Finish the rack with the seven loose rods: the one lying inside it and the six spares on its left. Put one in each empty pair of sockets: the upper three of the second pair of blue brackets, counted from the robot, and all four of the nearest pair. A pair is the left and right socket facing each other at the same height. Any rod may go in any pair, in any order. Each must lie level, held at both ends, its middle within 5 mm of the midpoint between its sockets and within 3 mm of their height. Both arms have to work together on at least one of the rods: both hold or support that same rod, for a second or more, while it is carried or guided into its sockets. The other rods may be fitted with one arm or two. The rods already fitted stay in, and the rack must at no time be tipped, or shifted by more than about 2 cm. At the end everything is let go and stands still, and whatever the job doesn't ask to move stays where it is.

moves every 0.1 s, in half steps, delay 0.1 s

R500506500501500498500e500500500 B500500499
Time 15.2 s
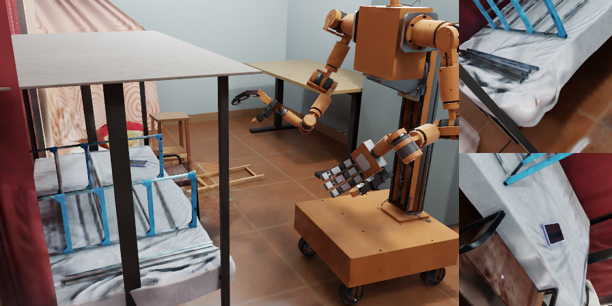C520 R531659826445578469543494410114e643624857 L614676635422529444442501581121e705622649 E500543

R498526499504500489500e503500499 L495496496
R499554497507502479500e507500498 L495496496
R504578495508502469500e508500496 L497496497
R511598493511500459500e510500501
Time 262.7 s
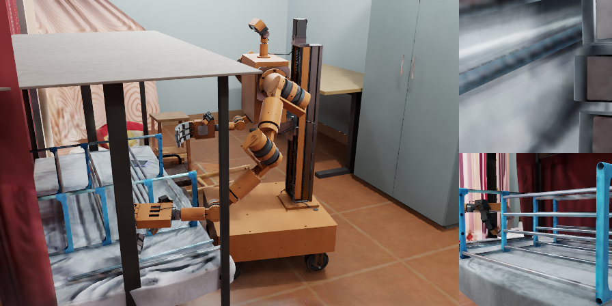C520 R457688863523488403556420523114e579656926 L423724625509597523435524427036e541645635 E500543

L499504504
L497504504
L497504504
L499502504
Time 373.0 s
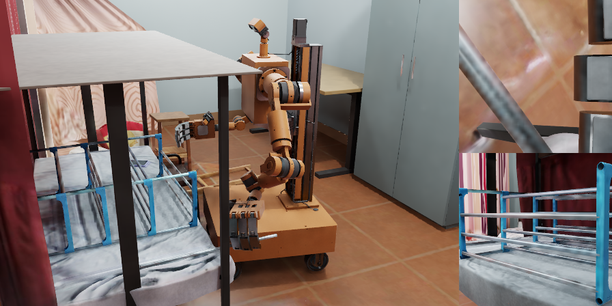C520 R457688863523488403556420523114e579656926 L511736629501600500554499416035e565663647 E500543

L500506502e511506508
L500504500e511506508
L500504500
L500504500
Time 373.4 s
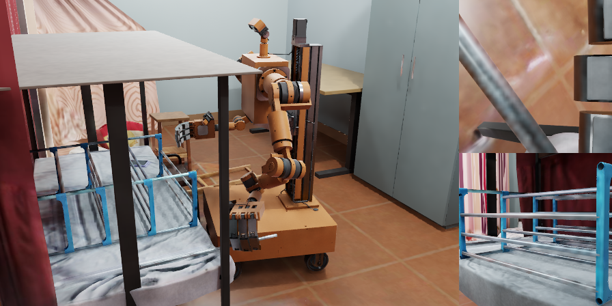C520 R457688863523488403556420523114e579656926 L510737629501600500554500416035e566664648 E500543

L500504500
hold
L500502500500500500467
L500502500500500500467
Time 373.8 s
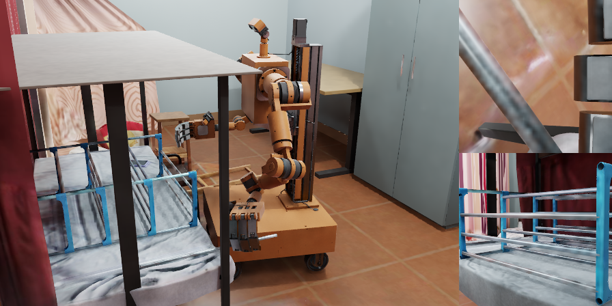C520 R457688863523488403556420523114e579656926 L510738629501600500554500416018e566664649 E500543

hold
hold
hold
hold
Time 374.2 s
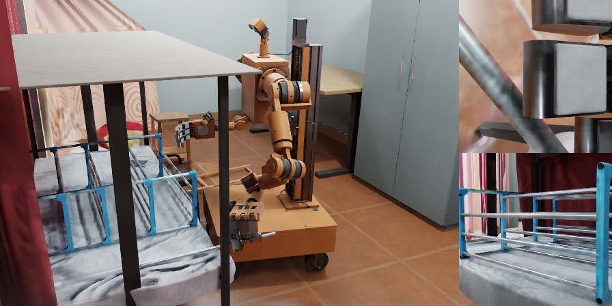C520 R457688863523488403556420523114e579656926 L510738630501600500554500416000e566664649 E500543

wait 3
L500480500
L500458500
L498432500496500509500
L498414500495500517500
L500448498496500509500
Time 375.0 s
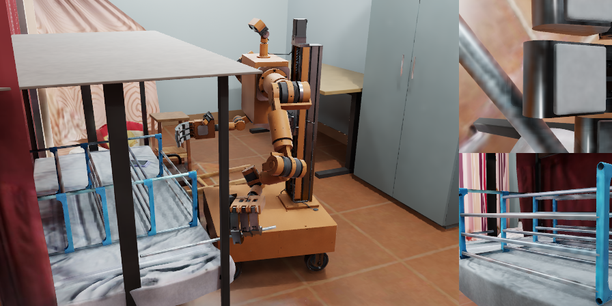C520 R457688863523488403556420523114e579656926 L510728630497600499554501416000e567661645 E500543

L500488498
hold
hold
hold
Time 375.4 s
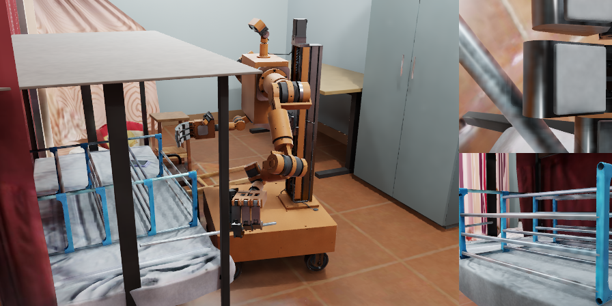C520 R457688863523488403556420523114e579656926 L511723630494600497555501416000e567659643 E500543

L498498502500500502500e502502502
L494494511500506508500e511504506
L489490524499512516500e526508511
L489482535498514520500e537512517
L490474545499518526500e547510521
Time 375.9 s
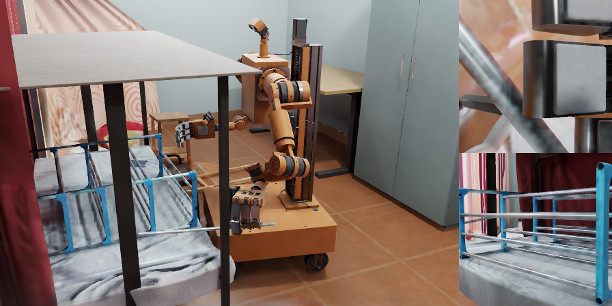C520 R457688864523488403556420523114e579656926 L509721633486599497549505413000e571660645 E500543

L490464553498522530500e557508523
L495454560498524532500e564506526
L498444565500526535500e568502527
L504438568498526532500e568496527
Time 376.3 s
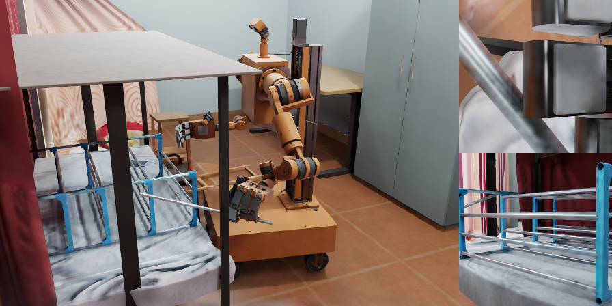C520 R457688864523488403556420523114e579656926 L506712645462592501531514406000e583662650 E500543

L510434569496524530500e566494529
L514434566497522528500e560490525
L516438558498520524500e555488522
L515444550498518520500e547486519
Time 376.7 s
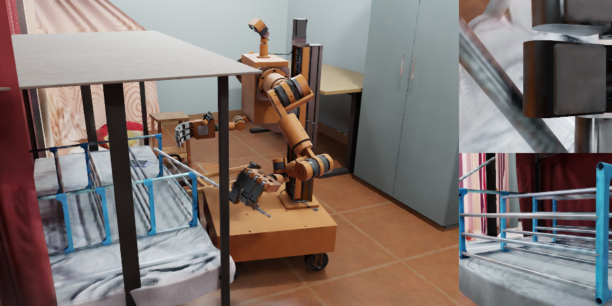C520 R457688864523488403556420523114e579656926 L508698659443582509510517402000e595661655 E500543

L511458539499514514500e534488512
L508476522499508508500e519494508
L503492507e507498503
hold
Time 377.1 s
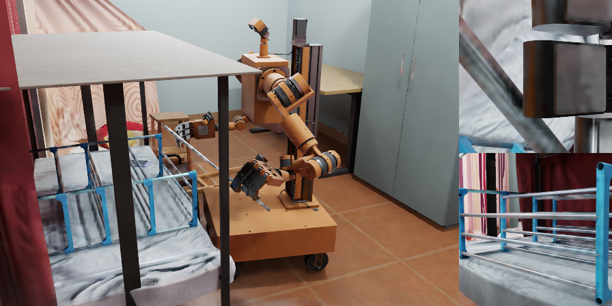C520 R457688864523488403556420523114e579656926 L510691666436576513500517401000e602659658 E500543

hold
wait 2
L479496514496508499500e489504494
L425480551482526497500e459508478
L373458592462546495500e426510460
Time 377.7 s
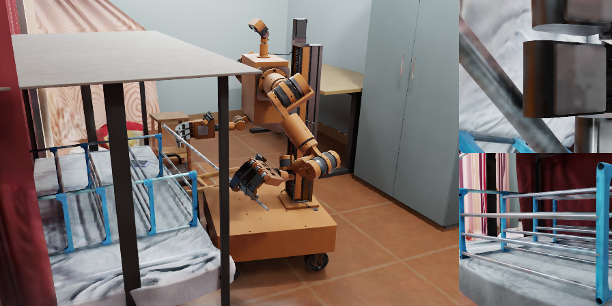C520 R457688863523488403556420523114e579656926 L506690669438577514495514401000e599659657 E500543

L360438618444556495500e406504446
L377430621435552500500e405494445
L412438601438540505500e417490456
L451460564458524506500e448490472
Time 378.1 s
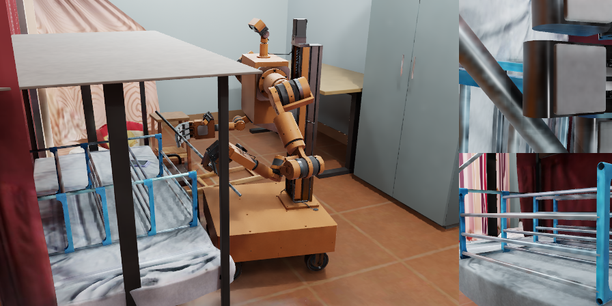C520 R457688863523488403556420523114e579656926 L480679692445583502460475412000e583659647 E500543

L483484525483510503500e479496490
L497498504
hold
hold
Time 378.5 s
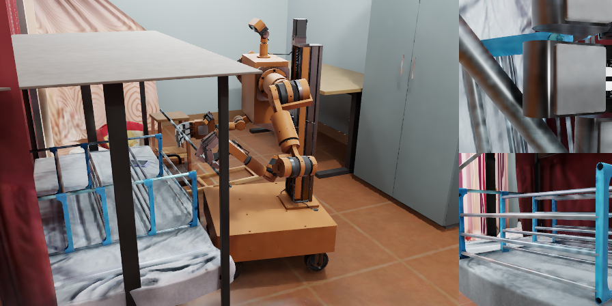C520 R458688864523488403556420523114e579656926 L475675699442582495453463420000e576658643 E500543

hold
L487504506496502497500e489498496
L456514520488510486500e459486478
L430526536478520474500e432468459
L424532545472528466500e420450448
L440532546470530466500e424440449
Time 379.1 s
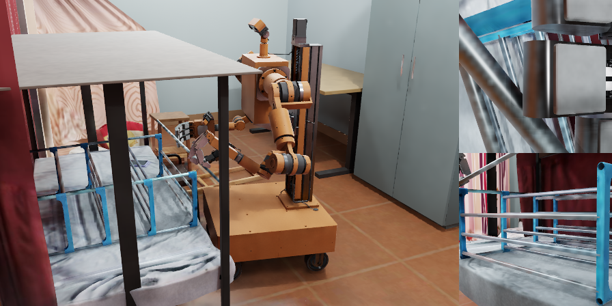C520 R457688863523488403556420523114e579656926 L465680703454588490441461429000e568654639 E500543

L465526536473528472500e441442458
L482514521481518482500e464458473
L495504507493506493500e486484489
hold
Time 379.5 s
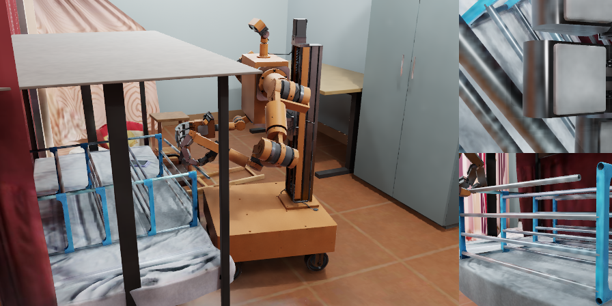C520 R457688864523488403556420523114e579656926 L458684710468593482423463447000e557644631 E500543

hold
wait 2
L494502501
L489502502
L489502506
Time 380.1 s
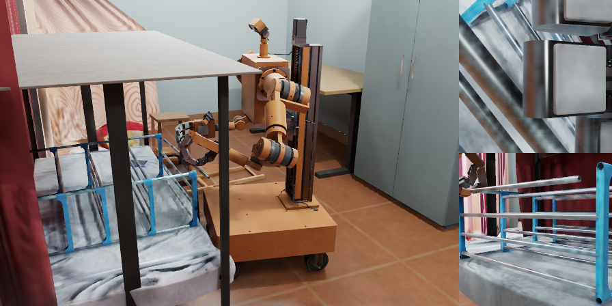C520 R457688864523488403556420523114e579656926 L458684710468593482423464447000e556644631 E500543

L489502504500502502500
L489502502e478494498
L491500502e476492498
L491498502
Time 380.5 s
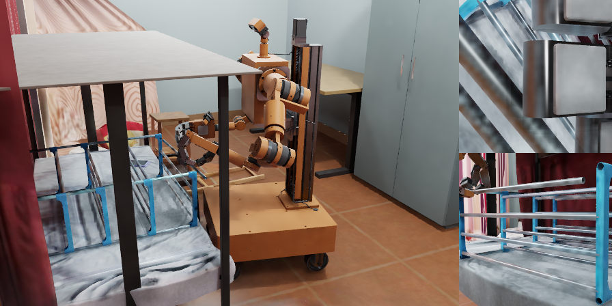C520 R457688864523488403556420523114e579656926 L456685711468593482423463448000e553644631 E500543

L491500502
L493502503
L496502501
L495500503e484492499
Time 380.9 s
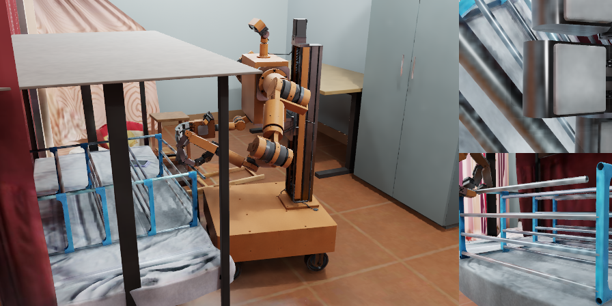C520 R457688864523488403556420523114e579656926 L454685711467593482423463448000e551644632 E500543

L495500503e480492498
L497498504502502500500
L497500504
L497500504
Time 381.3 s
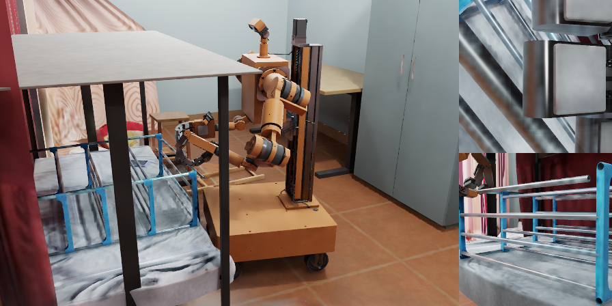C520 R457688864523488403556420523114e579656926 L453685712467593483423463448000e549643632 E500543

L497500504
L497500506
L497500506e480494500
L497500504e478492500
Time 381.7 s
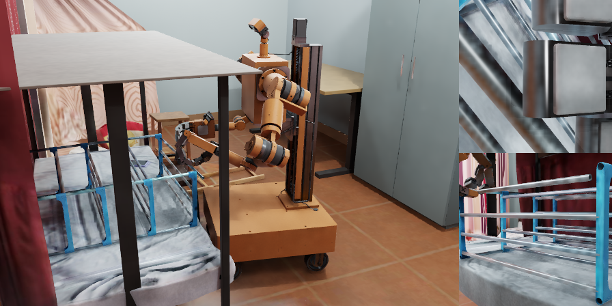C520 R457688864523488403556420523114e579656926 L453685713467593483423463448000e548644632 E500543

L495498503
L495500503
L498500502
hold
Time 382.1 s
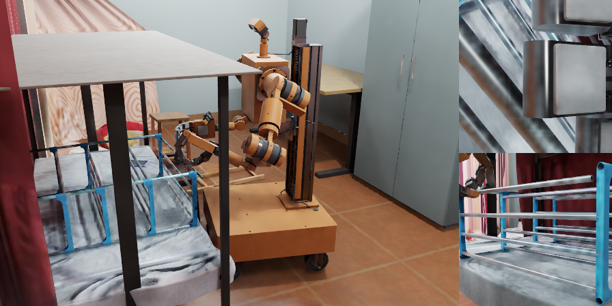C520 R457688864523488403556420523114e579656926 L453685714467593483422464449000e545643632 E500543

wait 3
L498500502
L497500504
hold
L498500502
L495500503e484492499
L495500503e482492501
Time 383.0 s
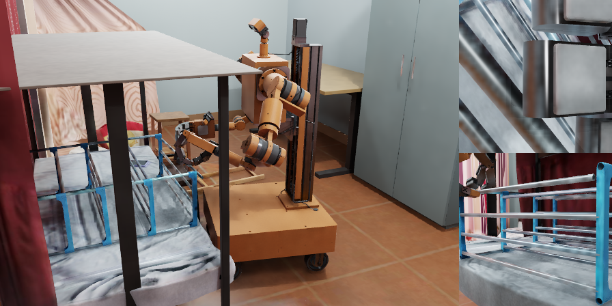C520 R457688863523488403556420523114e579656926 L452685714467593483423463448000e545643633 E500543

L497500504
L497500504
L497500506500502500500
L497500506
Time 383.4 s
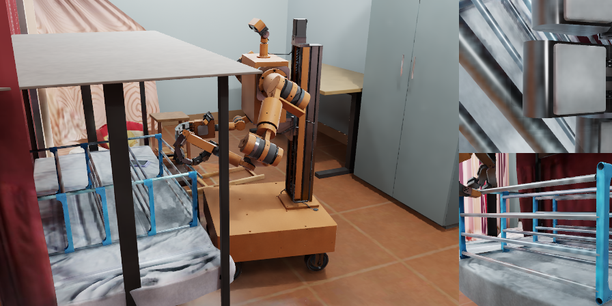C520 R457688863523488403556420523114e579656926 L451685715467593483423463448000e542643633 E500543

L495500503
L497500504e482492501
Le484492501
hold
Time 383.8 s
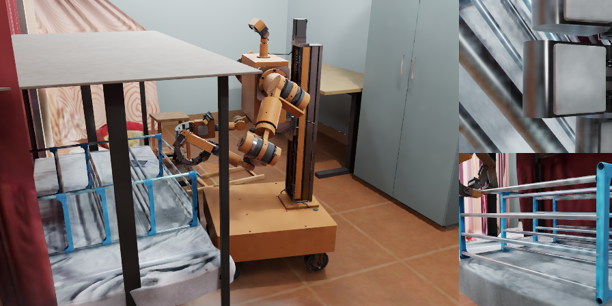C520 R457688863523488403556420523114e579656926 L451685716467593483422463449000e541642633 E500543

hold
hold
hold
hold
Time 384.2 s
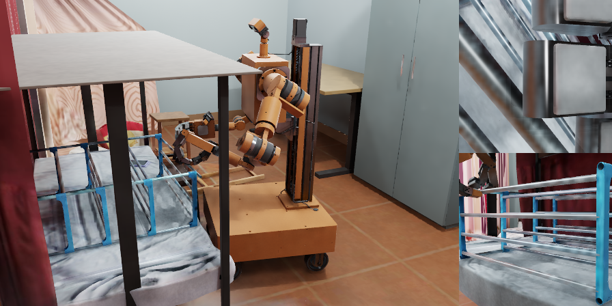C520 R457688863523488403556420523114e579656926 L451685716467593483422463449000e540642633 E500543

L498500502
L498500502
L497500504
L495502503
L495502503
L497500504e484492501
Le482490501
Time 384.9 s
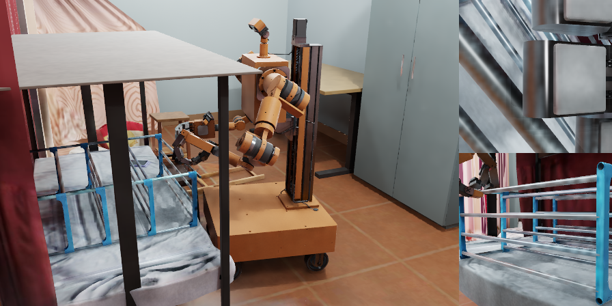C520 R457688863523488403556420523114e579656926 L450686716467593483422463449000e539642634 E500543

hold
hold
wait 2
L499502504
L499502506
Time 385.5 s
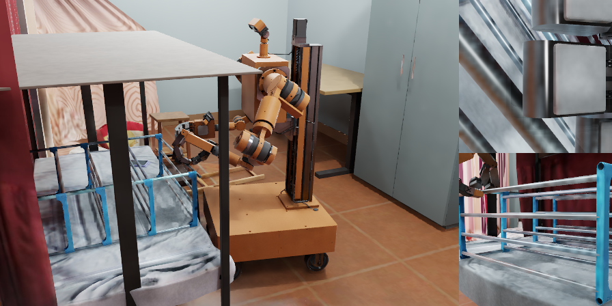C520 R457688863523488403556420523114e579656926 L450685717467593483422463449000e537642634 E500543

L499500504
L499500504
hold
Le490492498
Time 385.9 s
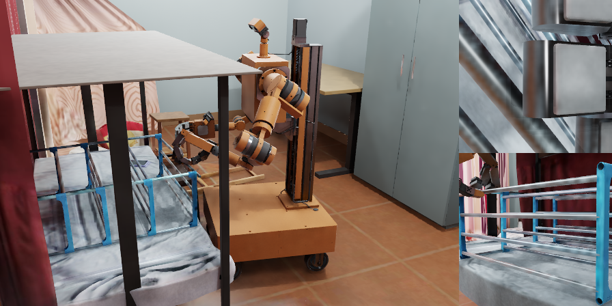C520 R457688863523488403556420523114e579656926 L450685718467593483422463449000e536642634 E500543

Le490492498
hold
hold
hold
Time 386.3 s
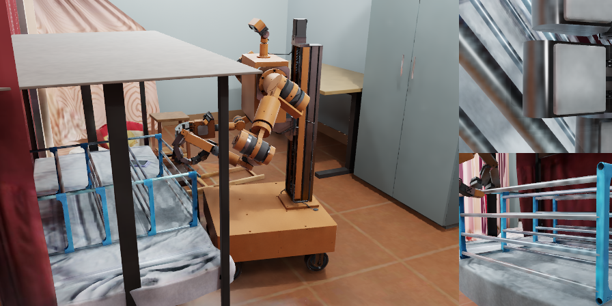C520 R457688863523488403556420523114e579656926 L449685718467593483422463449000e535642635 E500543

hold
L498500502500502500500
L493500503
L493498505498502500500
L493498505
L495500503
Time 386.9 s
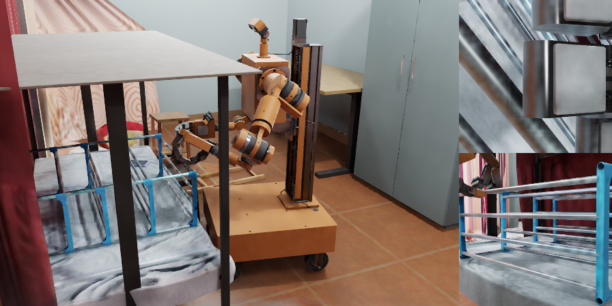C520 R457688863523488403556420523114e579656926 L448685718467593483422463450000e534641635 E500543

L496500499500502500500e486488499
L494500499e484484497
L494500499
L496500499500502500500
